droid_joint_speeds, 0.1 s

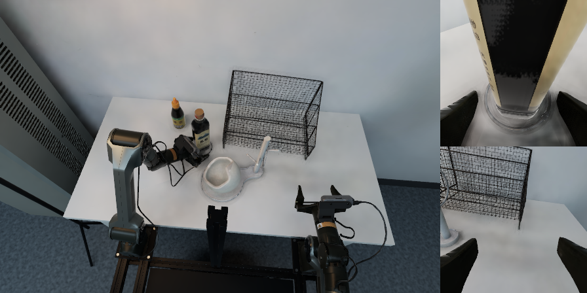R joints -3 -1 4 4 18 -13, 183 -293 149, 95 -1 -30, 4 -99 13, 100. L joints -4 124 -40 51 -57 -13, 389 133 10, 58 -66 -48, -75 -66 1, 99. Camera -148 16 939, 51 3 -86, 8 -100 2

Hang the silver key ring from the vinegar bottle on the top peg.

[0.00, 0.00, 0.00, 0.00, 0.00, 0.00, 0.00, 0.01, 0.06, 0.02, -0.07, -0.08, 0.14, 0.00]
